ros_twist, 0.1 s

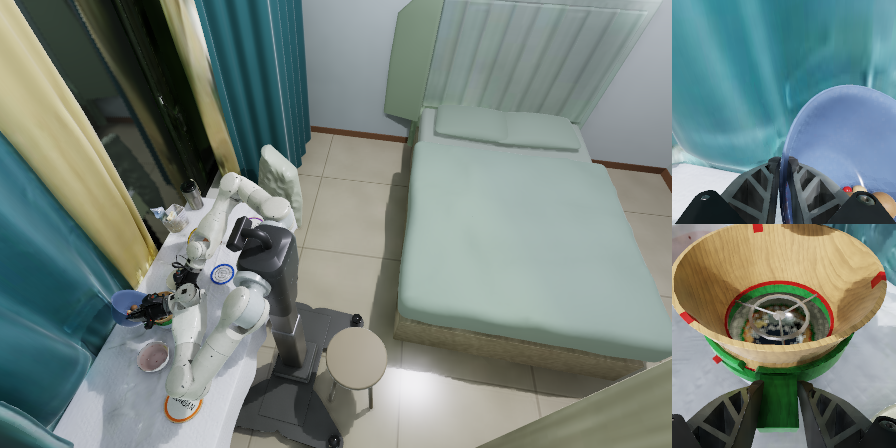R 434 35 77, 36 62 -70, 86 -51 0, 24. L 489 223 250, 92 33 -22, 32 -94 -10, 3. Camera -374 658 1519, 10 -62 -78, -99 -16 0

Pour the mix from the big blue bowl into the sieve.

right_twist: {linear: {x: 0.000, y: 0.000, z: 0.000}, angular: {x: 0.00, y: 0.00, z: 0.00}}
right_gripper: {position: 0.000}
left_twist: {linear: {x: -0.031, y: 0.017, z: -0.059}, angular: {x: 0.02, y: 0.04, z: 0.14}}
left_gripper: {position: 0.000}
